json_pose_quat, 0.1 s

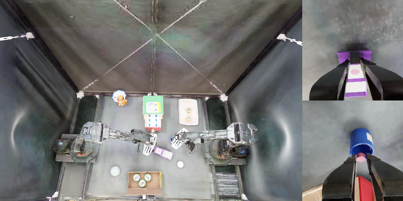R 67 -159 53, 14 20 -97, -81 59 0, 12. L 3 -15 32, -7 -20 -98, 93 -36 0, 14. Camera -212 17 1258, 43 -1 -90, 1 -100 1
{"right": {"position": [0.067, -0.159, 0.053], "rotation": [0.109, -0.450, 0.884, 0.057], "gripper": 0.012}, "left": {"position": [0.003, -0.015, 0.032], "rotation": [0.063, 0.821, 0.561, -0.088], "gripper": 0.014}}

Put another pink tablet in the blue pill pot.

{"right": {"gripper": 0.027}, "left": {"position": [0.003, -0.015, 0.031], "gripper": 0.000}}
